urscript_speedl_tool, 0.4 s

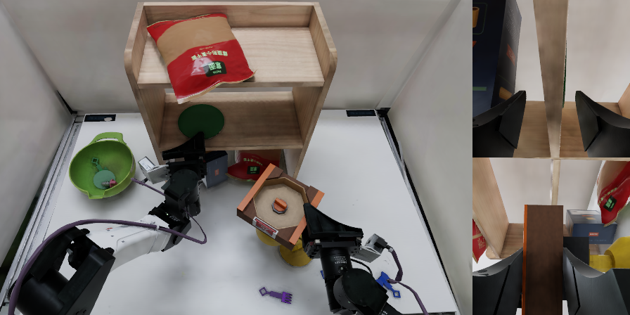R 170 600 266, -3 1 100, 1 100 -1, 40. L -88 625 468, -13 4 99, 1 -100 5, 57. Camera 831, 1 83 56, 100 -2 0

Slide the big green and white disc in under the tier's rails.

speedl(in_tool([0.000, 0.000, 0.000, 0.00, 0.00, 0.00]), a=5) # right
rq_move(255) # right
speedl(in_tool([-0.002, -0.005, 0.023, -0.01, -0.01, -0.01]), a=5) # left
rq_move(89) # left
